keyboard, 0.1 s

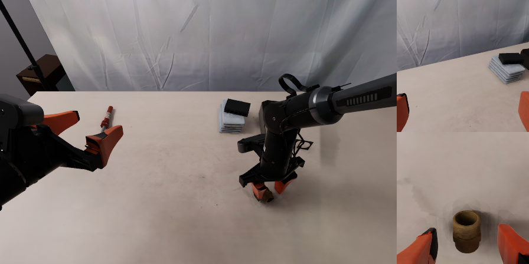R 176 462 254, 6 98 -18, 94 0 34, 56. L -194 248 268, 39 21 90, 92 -1 -40, 99. Camera 493, 0 71 71, 100 0 0

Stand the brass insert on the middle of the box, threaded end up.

R> f1 w1 x1
